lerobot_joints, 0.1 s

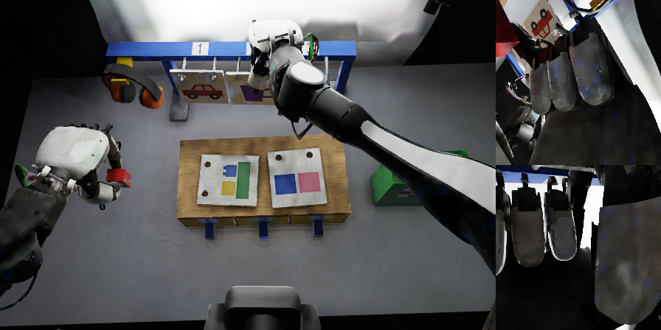R joints -7 -95 93 -63 -38 18, 591 26 179, 3 71 -71, -100 8 4, 5, tips 40 89 66, 42 58 70, 26 76 4, 40 74 -8, 53 73 -26. L joints 21 -17 35 -88 -15 138, 377 274 213, 7 -63 -78, 100 0 9, 20, tips 37 -96 70, 36 -50 71, 20 -73 12, 33 -72 -2, 47 -71 -16. Camera 145 -4 862, 35 6 -93, -1 -100 -7
{"right_j1.pos": -7.2, "right_j2.pos": -94.8, "right_j3.pos": 92.9, "right_j4.pos": -63.3, "right_j5.pos": -37.8, "right_j6.pos": 17.6, "right_grip.pos": 5, "right_thumb_x.pos": 40.2, "right_thumb_y.pos": 89.3, "right_thumb_z.pos": 65.5, "right_index_x.pos": 42.1, "right_index_y.pos": 58.1, "right_index_z.pos": 69.9, "right_middle_x.pos": 26.1, "right_middle_y.pos": 75.8, "right_middle_z.pos": 4.2, "right_ring_x.pos": 39.7, "right_ring_y.pos": 73.6, "right_ring_z.pos": -8.2, "right_little_x.pos": 53.0, "right_little_y.pos": 73.2, "right_little_z.pos": -25.9, "left_j1.pos": 20.5, "left_j2.pos": -17.2, "left_j3.pos": 34.8, "left_j4.pos": -87.5, "left_j5.pos": -15.4, "left_j6.pos": 137.9, "left_grip.pos": 22, "left_thumb_x.pos": 36.7, "left_thumb_y.pos": -96.3, "left_thumb_z.pos": 69.5, "left_index_x.pos": 36.0, "left_index_y.pos": -49.6, "left_index_z.pos": 71.4, "left_middle_x.pos": 19.9, "left_middle_y.pos": -72.7, "left_middle_z.pos": 11.9, "left_ring_x.pos": 33.2, "left_ring_y.pos": -71.7, "left_ring_z.pos": -2.1, "left_little_x.pos": 47.3, "left_little_y.pos": -71.2, "left_little_z.pos": -15.5}

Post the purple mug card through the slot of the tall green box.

{"right_j1.pos": -6.6, "right_j2.pos": -91.8, "right_j3.pos": 86.1, "right_j4.pos": -64.4, "right_j5.pos": -41.1, "right_j6.pos": 19.4, "right_grip.pos": 0, "right_thumb_x.pos": 40.2, "right_thumb_y.pos": 89.4, "right_thumb_z.pos": 65.6, "right_index_x.pos": 42.1, "right_index_y.pos": 58.0, "right_index_z.pos": 69.9, "right_middle_x.pos": 26.1, "right_middle_y.pos": 75.8, "right_middle_z.pos": 4.2, "right_ring_x.pos": 39.7, "right_ring_y.pos": 73.6, "right_ring_z.pos": -8.2, "right_little_x.pos": 53.0, "right_little_y.pos": 73.2, "right_little_z.pos": -26.0, "left_j1.pos": 20.5, "left_j2.pos": -17.2, "left_j3.pos": 34.8, "left_j4.pos": -87.5, "left_j5.pos": -15.4, "left_j6.pos": 137.9, "left_grip.pos": 0, "left_thumb_x.pos": 36.7, "left_thumb_y.pos": -96.4, "left_thumb_z.pos": 69.5, "left_index_x.pos": 36.0, "left_index_y.pos": -49.7, "left_index_z.pos": 71.4, "left_middle_x.pos": 19.9, "left_middle_y.pos": -72.7, "left_middle_z.pos": 11.9, "left_ring_x.pos": 33.2, "left_ring_y.pos": -71.7, "left_ring_z.pos": -2.1, "left_little_x.pos": 47.3, "left_little_y.pos": -71.2, "left_little_z.pos": -15.5}
